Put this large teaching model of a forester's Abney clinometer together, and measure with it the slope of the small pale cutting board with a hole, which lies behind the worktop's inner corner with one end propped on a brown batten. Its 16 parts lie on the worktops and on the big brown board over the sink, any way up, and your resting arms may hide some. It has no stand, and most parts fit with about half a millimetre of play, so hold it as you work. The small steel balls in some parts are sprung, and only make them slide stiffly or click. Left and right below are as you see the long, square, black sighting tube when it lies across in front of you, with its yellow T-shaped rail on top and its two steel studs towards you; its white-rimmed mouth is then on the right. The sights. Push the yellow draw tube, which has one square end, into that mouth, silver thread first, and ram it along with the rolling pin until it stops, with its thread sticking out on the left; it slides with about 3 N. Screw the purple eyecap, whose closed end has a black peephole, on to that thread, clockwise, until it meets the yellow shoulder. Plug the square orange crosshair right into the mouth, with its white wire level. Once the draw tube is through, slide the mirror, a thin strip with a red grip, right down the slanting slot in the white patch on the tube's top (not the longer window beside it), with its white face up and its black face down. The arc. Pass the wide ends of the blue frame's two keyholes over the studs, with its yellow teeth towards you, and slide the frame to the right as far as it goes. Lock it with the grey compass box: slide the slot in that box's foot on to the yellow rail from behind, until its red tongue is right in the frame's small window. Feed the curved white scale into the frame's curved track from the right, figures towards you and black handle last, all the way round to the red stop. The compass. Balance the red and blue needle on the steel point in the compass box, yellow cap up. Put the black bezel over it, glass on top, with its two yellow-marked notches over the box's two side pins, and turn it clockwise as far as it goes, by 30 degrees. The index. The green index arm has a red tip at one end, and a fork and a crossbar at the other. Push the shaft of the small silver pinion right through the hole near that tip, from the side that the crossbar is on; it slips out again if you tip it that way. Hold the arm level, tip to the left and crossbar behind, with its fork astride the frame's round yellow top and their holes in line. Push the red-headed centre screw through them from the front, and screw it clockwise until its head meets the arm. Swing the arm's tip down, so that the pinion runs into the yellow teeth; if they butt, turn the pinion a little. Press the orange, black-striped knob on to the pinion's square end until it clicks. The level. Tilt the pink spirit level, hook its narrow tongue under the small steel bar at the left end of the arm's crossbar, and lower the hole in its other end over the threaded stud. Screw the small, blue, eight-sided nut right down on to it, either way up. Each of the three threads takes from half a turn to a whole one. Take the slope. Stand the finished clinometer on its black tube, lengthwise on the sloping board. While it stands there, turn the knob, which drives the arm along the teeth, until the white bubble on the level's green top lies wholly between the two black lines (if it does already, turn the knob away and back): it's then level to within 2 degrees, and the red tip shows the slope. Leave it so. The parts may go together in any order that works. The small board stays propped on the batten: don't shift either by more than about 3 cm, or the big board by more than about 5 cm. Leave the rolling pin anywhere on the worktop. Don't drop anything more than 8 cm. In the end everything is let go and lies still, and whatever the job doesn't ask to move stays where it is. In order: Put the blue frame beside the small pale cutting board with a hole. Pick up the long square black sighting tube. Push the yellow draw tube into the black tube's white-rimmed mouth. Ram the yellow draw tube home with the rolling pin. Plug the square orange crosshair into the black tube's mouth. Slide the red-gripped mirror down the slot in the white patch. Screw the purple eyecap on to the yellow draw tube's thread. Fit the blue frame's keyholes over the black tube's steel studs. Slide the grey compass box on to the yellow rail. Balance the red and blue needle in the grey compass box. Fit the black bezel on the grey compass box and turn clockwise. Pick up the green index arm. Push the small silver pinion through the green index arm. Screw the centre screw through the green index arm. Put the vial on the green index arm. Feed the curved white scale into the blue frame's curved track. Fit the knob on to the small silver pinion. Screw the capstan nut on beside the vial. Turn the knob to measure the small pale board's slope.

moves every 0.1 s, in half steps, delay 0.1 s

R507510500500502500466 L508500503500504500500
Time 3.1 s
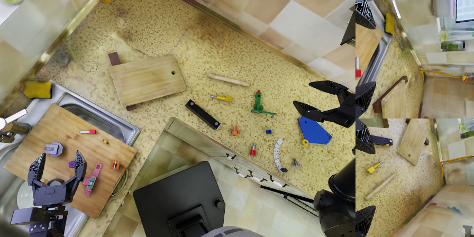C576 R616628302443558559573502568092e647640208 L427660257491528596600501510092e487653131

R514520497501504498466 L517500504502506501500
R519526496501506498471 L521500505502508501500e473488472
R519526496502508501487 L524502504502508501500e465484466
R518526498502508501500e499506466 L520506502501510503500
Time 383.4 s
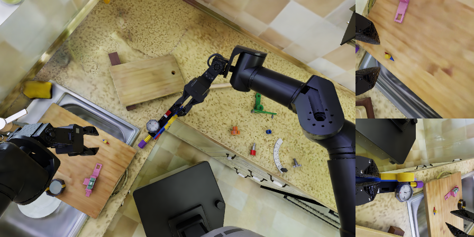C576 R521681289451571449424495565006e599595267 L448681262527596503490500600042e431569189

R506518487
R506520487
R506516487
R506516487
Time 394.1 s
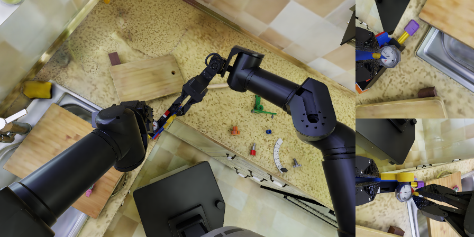C576 R520681289452570448424496565006e597598266 L498679278520598505493497600011e454567213

R503506499 L502508501
R503506499 L499504502
R504506498
R504506498
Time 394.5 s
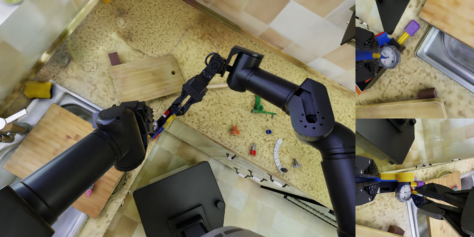C576 R519681290452570448424496565006e596599266 L498680278521598504492497600011e453568213

R504506498
R504504498
R504504498
R504504498
R504504498
R504504498
R504504498
R504504498
R504504498
R504504498
R504504498 L501506503497500501490
R504504498 L499512504
R504504498 L498516503496500499490
R504504498 L496512502
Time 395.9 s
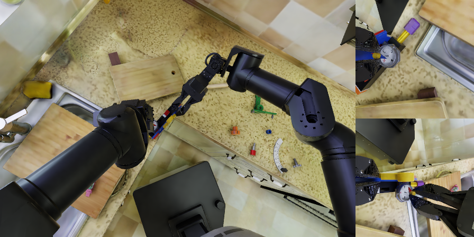C576 R519681290451570448424496565006e596599266 L498681279521598503493498600011e454569214

R504504498 L496512502
R504504498 L498512499
R504504498 L499510497
R503504499 L498504499
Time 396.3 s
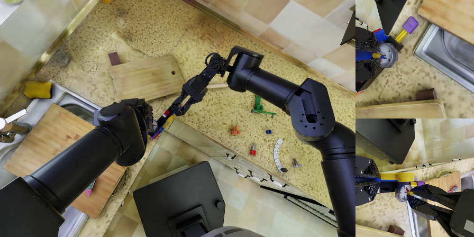C576 R519681290451570448424496565006e596599266 L498684279521598502493500600011e455571215

R503504499
R504504498
R504504498
R504504498
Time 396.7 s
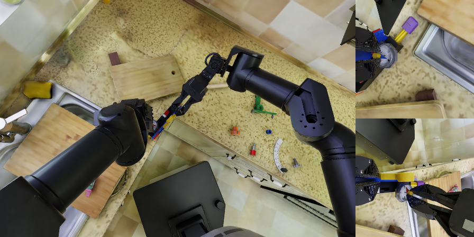C576 R519681290452570448424496565006e596599266 L498684279521598502493500600011e455571215

R504504498
R504504498
R504504498
R504504498
R504504498
R504504498
R504504498
R504504498 L500504500
R504504498 L499506502
R504504498 L500510500
R504504498 L501512498497500501490
R504504498 L501512498
R504504498 L501512498
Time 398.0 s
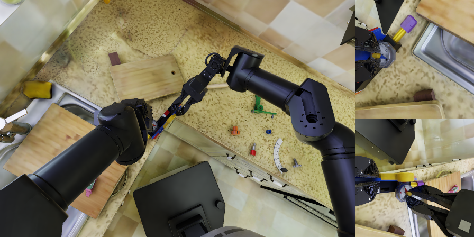C576 R519681290451570448424496565006e596599266 L497685280521598502492500600011e455572215

R504504498 L501510496
R504504498 L501508496e492516497
R504504498 L501504498e492514497
R504504498
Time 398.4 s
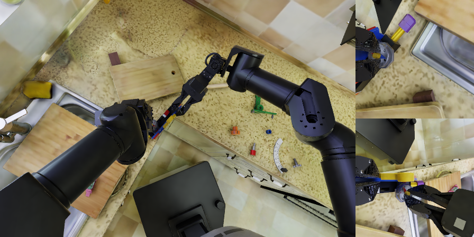C576 R519681290451570448424496565006e596599266 L497687279520598501493500600011e455574215

R504504498
R504504498
R504504498
R504504498
R504504498
R504504498
R504504498
R504504498
R504504498
R504504498
R504504498
R504504498 L500500500500500500514
R504504498 L500500500500500500514
R504504498 L500500500500500500512
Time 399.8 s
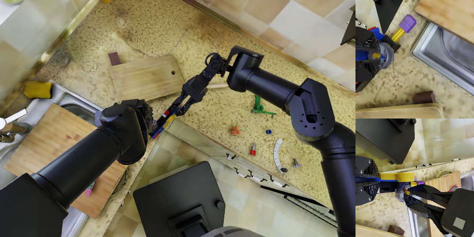C576 R519681290451570448424496565006e596599266 L498687279521598501493501600015e455575215

R504504498 L500500500500500500505
R504504498
R504504498
R504504498
R504504498
R504504498 L497488501
R504504498 L494474501
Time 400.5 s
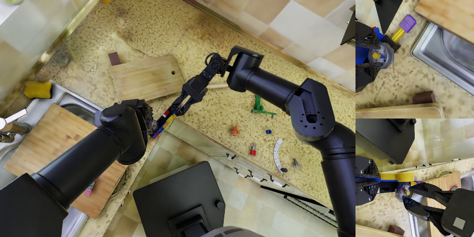C576 R519681290451570448424496565006e596599266 L497687279521598501493501600023e455574215

R504504498 L492456502501500498509
R504504498 L490446500501500498509
R504504498 L491452503500500500507
R504504498 L493462503
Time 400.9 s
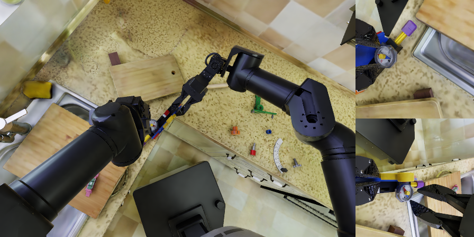C576 R519681290451570448424496565006e596599266 L496679279521598501493501600030e453570213

R504504498 L499480502
R504504498 L500492500
R504504498
R504504498
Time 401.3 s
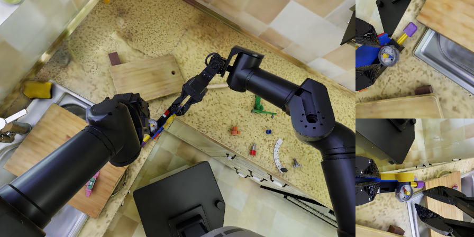C576 R519681290451570448424496565006e596599266 L495676279521598501493501600031e452568212

R504504498
R504504498
R504504498
R504504498
R504504498
R504504498
R504504498
R504504498
R504504498
R503504499 L489502495499496502540
R503502499 L478504490498492503540
R501502498 L470504487498490503540
R500502500 L471504485498492503530
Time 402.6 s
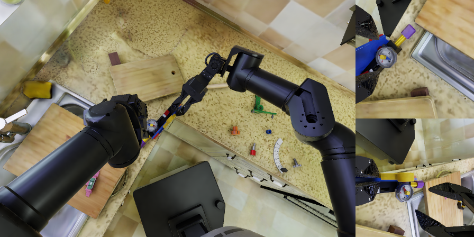C576 R519681290452570448424496565006e596599266 L493676278520598500489502599064e451567212

L473504486498492503519
L482504490496494502510
R500500500502500501514 L482504490496494502500
R500500500502500501513 L476504489498492503500
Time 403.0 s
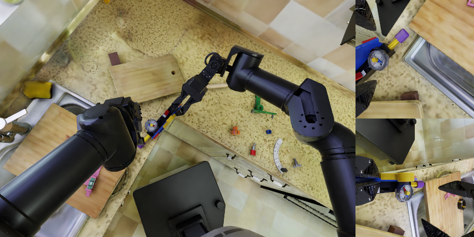C576 R519681290451570448425496565007e596599266 L488676275518598499483504599088e449567210

R502500497500500500510 L470504487498490503500
L471504485498490503500
L473504486497490505500
L474504485495490504500
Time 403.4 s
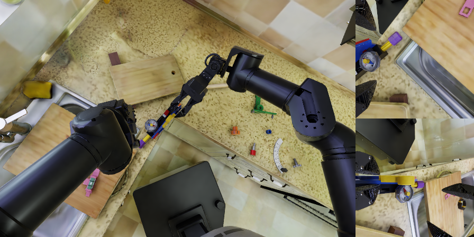C576 R519681289452570448424496565016e597598266 L483677273516599499477505597088e448566208

L473504486496492502500
L478504490499494502500
L479504488498494503500
L479502485498492503500
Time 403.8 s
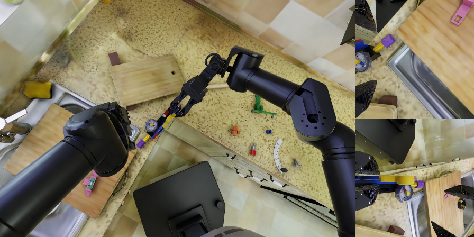C576 R519681289451570448425496565017e597598266 L478678270514599498472506596088e446566207

L474504485498490503500
L471504485496490502500
L473504486495490504500
L471504485497490505500
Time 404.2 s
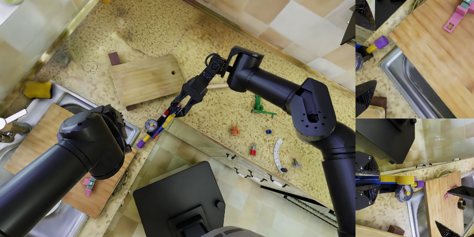C576 R519681289451570448424496565017e597598266 L474678267512599496466508594088e445566206

L473502486498490503500
L479502488498494503500
R502498504 L479504488498494503500
R504494505 L477504487498492503500
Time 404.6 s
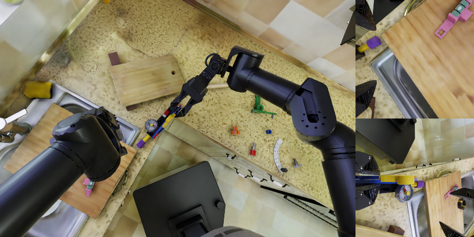C576 R520681290451571448424496565017e597598266 L469679265510599495460509591088e443566204

R504492505 L473504483498490503500
R502490504 L473502483498490503500
R502490504 L473502483496490502500
R504490505 L473504483496492502500
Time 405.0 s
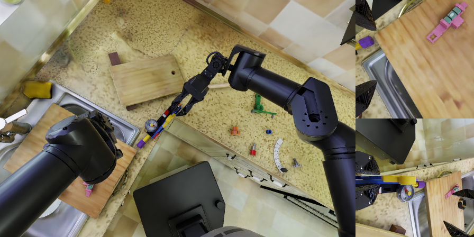C576 R521680291452571448425496565017e597598266 L464679262508599494454509588088e442565203

R504490505 L473504483497490505500
R502492504 L479502488498492503500
R501490506500500500509 L481502489498494503500
R504488508500500500509 L476502486498492503500
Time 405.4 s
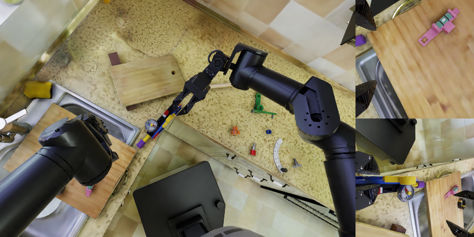C576 R521679291452571448424496565017e598597266 L459680259506599492448510585088e441565201

R505486511499500502507 L474504482498490503500
R508486510 L474502482498490503500
R504490508 L474502482498492503500
R505490506 L474502485498492503500
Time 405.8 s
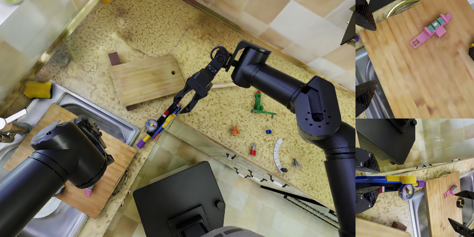C576 R523677293452570448424496565025e598597266 L454680256505599491443510582088e439565200

R504488508 L473504483497490505500
R505490506 L477504487498492503500
R503490507 L477502487498492503500
R501490506 L475502483498490503500
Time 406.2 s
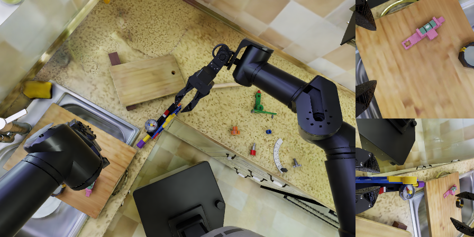C576 R524675294452570448424497565025e598597266 L450681253503599489438510578088e438566198

R501490506 L474502485498490503500
R504490505 L473502483498492503500
R504490505 L473502483498492503500
R502490504 L473502483497490505500
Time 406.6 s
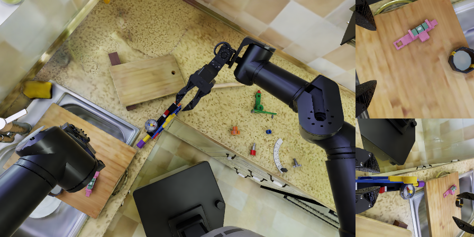C576 R525674295452570448425496565025e599596266 L445681249501599488433510573088e437566196

R501492503 L474502482497490505500
R502492504 L479502488498492503500
R501494503 L479502485499492502500
L477502484499492504500
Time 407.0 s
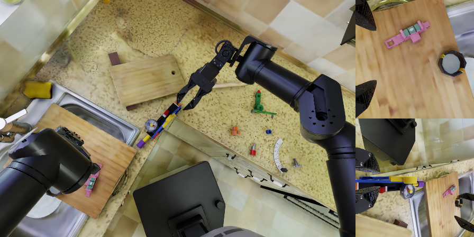C576 R526673296452570448424497565025e599596266 L441681246500599486429510569088e436566195

L472502481497490505500
L476502481498490503500
L474500482498490503500
L473502479498492503500
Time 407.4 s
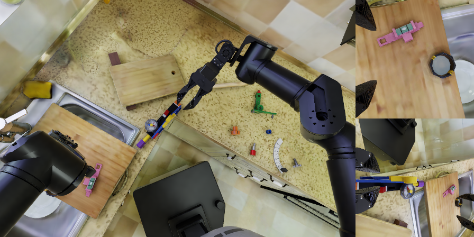C576 R526673296452570448424496565025e599596266 L436682243498599484424509564088e434566193

L474502482498492503500
L479502485498492503500
L479500485498492503500
L477500484499492504500
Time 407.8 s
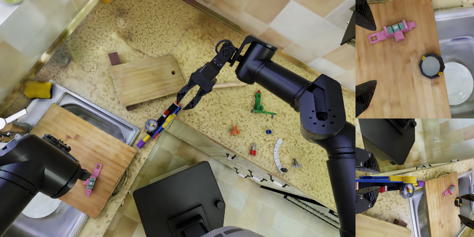C576 R526672296451570448424496565025e599596266 L432682239497598483421508560088e433566192

L472500481499490504500
L475500480498490503500
L475502480498490503500
L474502482498490503500
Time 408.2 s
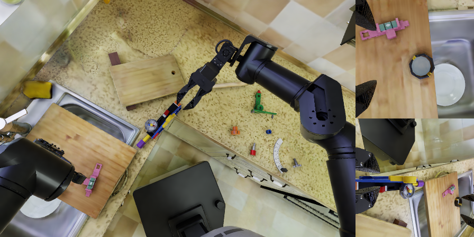C576 R525672296451570448424496565025e599596266 L427682236496598481417507555088e432567190

L475502480498490503500
L480500484498492503500
L480500484498492503500
L477500484499492504500
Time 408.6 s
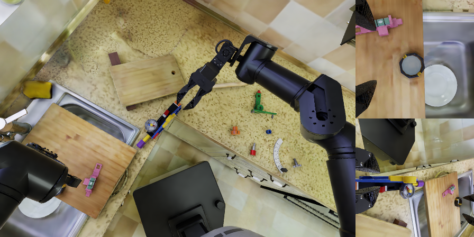C576 R525672296451570448424496565025e599596266 L423682232495598480413506550088e431567188

L475500483499492504500
L478500482498492503500
L481500485498492503500
L482500487498494503500
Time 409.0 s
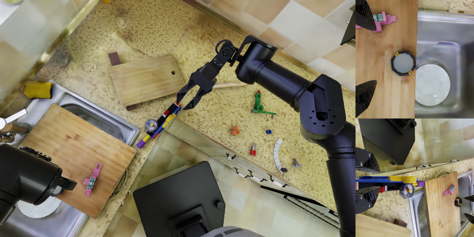C576 R525672296451570448424496565025e599596266 L419682229494597478411504545088e430568186

L484502489498494503500
L485502487
L486502488499496502500
L488500489501496503500
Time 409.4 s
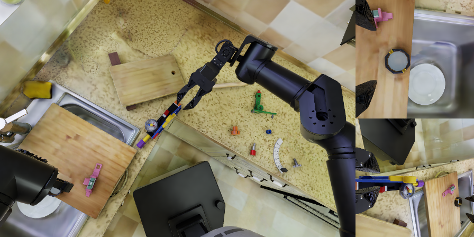C576 R525672296451570448424496565025e599596266 L416682226493597477409503541088e429568186

L490500493
L492500494500496500500
L492500494
L490500493499496502500
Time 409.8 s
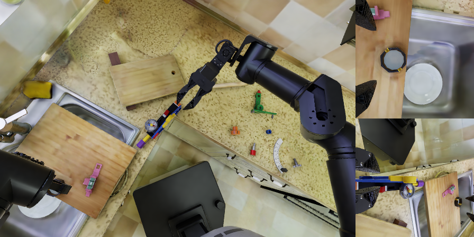C576 R525672296451570448424496565025e599596266 L415682225493597477408502540088e429568185

L492500494
L492500497
L493502495499498502500
L492502494
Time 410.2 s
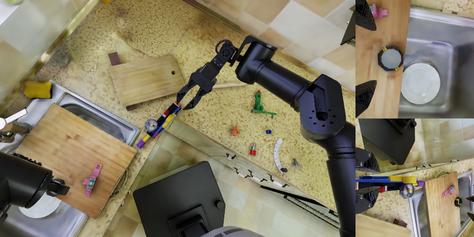C576 R525672296451570448424496565025e599596266 L413682224492597476408502538088e429568184

L492500494
L492500494499498502500
L492500494e504492505
L493500495499496502500
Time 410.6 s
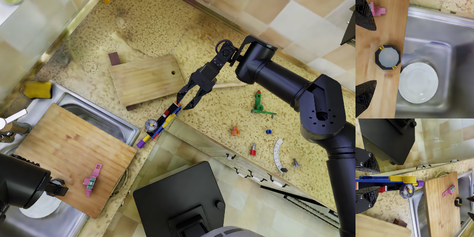C576 R525672296451570448424496565025e599596266 L412682223492597476407502537088e428568184

L489500498
L491500496
L495500497
hold
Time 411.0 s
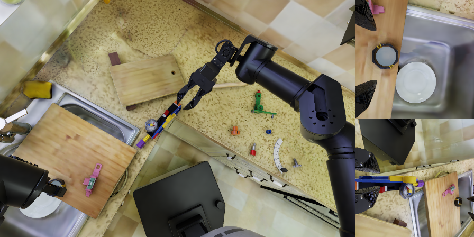C576 R525672296451570448424496565025e599596266 L411682222492596475406501535088e429568184

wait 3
L497518498502498501492
L496536495501498503492
L498544489500498500493
L500536493
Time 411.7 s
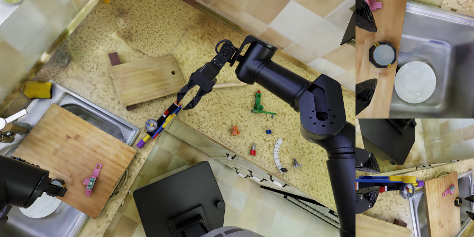C576 R525672296451570448424496565025e599596266 L410686221491596475406500535083e428570184

L499528494
L499522497
L499518497
L498516499
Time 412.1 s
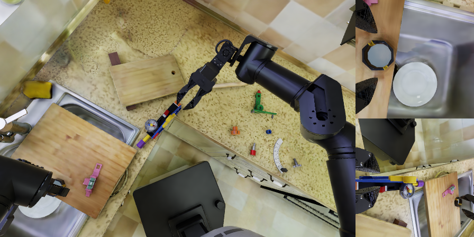C576 R525672296451570448424496565025e599596266 L410692220491596475406500535081e428573185

L498516499
L499514497
L499512497
L500510500
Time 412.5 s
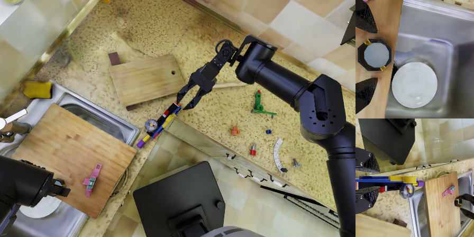C576 R525672296451570448424496565025e599596266 L410694219491596475406500535081e428574185

L500508500499498502460
L499504502499498502460
L501500503500500500460
L501500503500500500460
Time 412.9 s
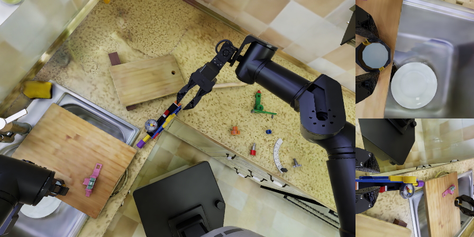C576 R525672296451570448424496565025e599596266 L410695219491596475406500534059e428575186

L501500503500500500460
L502500501500500500460
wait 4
L500488500
L500476500
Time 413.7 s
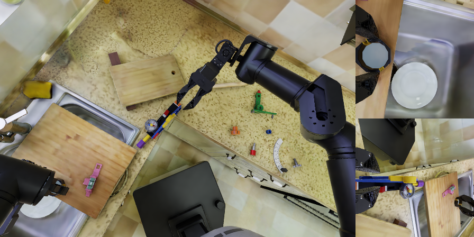C576 R525672296451570448424496565025e599596266 L410695219491596475406500534059e428574186

L499468502
L497472498
L498472499
R499500502502500501500 L502472501503500499490
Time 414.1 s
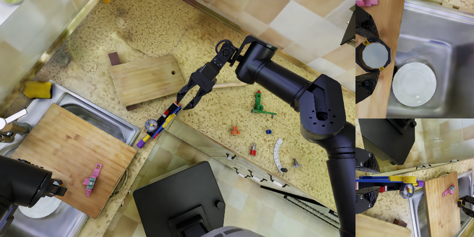C576 R525672296451570448424496565025e599596267 L410690220491596475406500534059e428572184

L502470504
L502470504503500499490
R500500500502500501500 L504470505
L503474502502500497490
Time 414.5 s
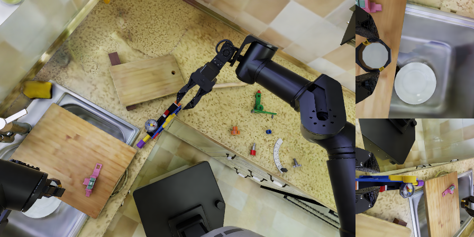C576 R525672296451570448424495565025e599596267 L411684221491597476406500534059e428569182

R500498500504500505540 L510482507505500496490
R497498501505502506540 L515488513508500496490
R499498502505502506540 L522488518509500494490
R497496501505500506530 L520488521509500494490
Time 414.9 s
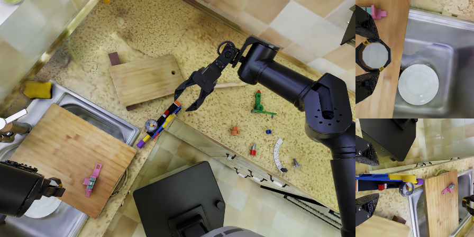C576 R525672296448570451425490566063e602594267 L414680223494598480406502535059e427567180

R497496501505500506519 L521488522509500494490
R497496501505500506510 L522490520511500495490
R500496500505502506500 L522492520511500495490
R500496500505502506500 L522494520509500494490
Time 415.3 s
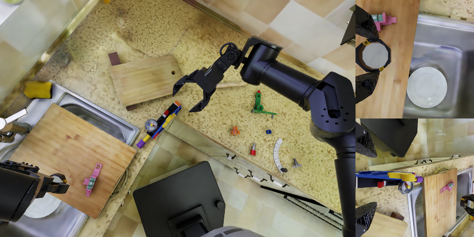C576 R524671297445569454426485566082e604593267 L418678226497599486406503535059e426566177

R500496500505500506500 L524496521509500494490
R496496499505500506500 L524496521510500492490
R498496499505502506500 L524496521510500492490
R498494499505502506500 L522496520511500495490
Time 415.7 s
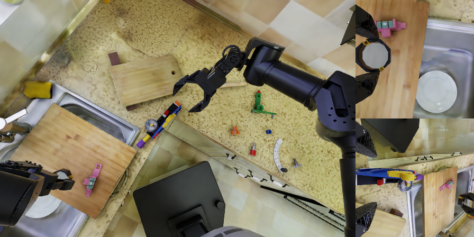C576 R524671297442569457427480566082e607591267 L423678230502600492406505535059e425566176

R498494499505500506500 L524496521511500495490
R498496499504500505500 L517496514508500496490
R498496499504500505500 L516496516508500496490
R498496499505502506500 L520496516509500494490
